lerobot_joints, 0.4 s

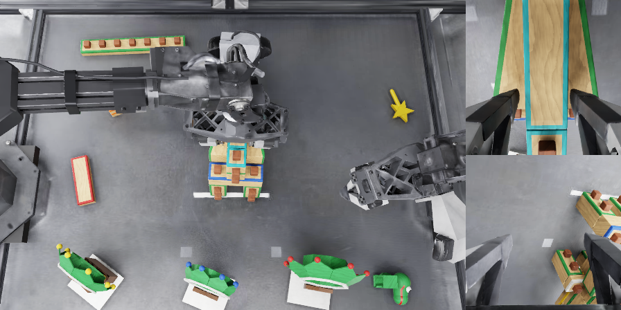R joints 6 -32 47 -4 52 -101, -20 -202 174, -1 38 -92, -31 88 37, 56. L joints 7 24 -15 2 79 -80, 69 -9 147, 2 -1 -100, -5 -100 1, 41. Camera -156 -1 806, 29 0 -96, 0 -100 0
{"right_j1.pos": 5.7, "right_j2.pos": -32.2, "right_j3.pos": 47.3, "right_j4.pos": -3.6, "right_j5.pos": 52.1, "right_j6.pos": -100.6, "right_grip.pos": 99, "left_j1.pos": 7.3, "left_j2.pos": 24.2, "left_j3.pos": -14.9, "left_j4.pos": 1.6, "left_j5.pos": 79.4, "left_j6.pos": -79.9, "left_grip.pos": 72}

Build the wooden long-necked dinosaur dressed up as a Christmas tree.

{"right_j1.pos": 24.7, "right_j2.pos": -29.2, "right_j3.pos": 37.7, "right_j4.pos": -1.2, "right_j5.pos": 77.3, "right_j6.pos": -115.4, "right_grip.pos": 99, "left_j1.pos": 7.9, "left_j2.pos": 19.9, "left_j3.pos": -16.7, "left_j4.pos": 1.6, "left_j5.pos": 86.2, "left_j6.pos": -70.9, "left_grip.pos": 100}
